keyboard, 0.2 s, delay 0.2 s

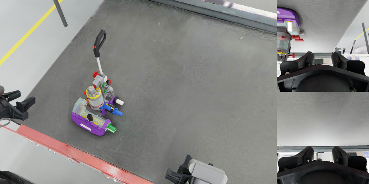R 169 579 94, 29 57 77, -93 -2 36, 39. L -382 581 308, 33 57 75, -92 1 40, 39. Camera 760, 0 87 49, 100 0 0

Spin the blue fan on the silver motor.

-
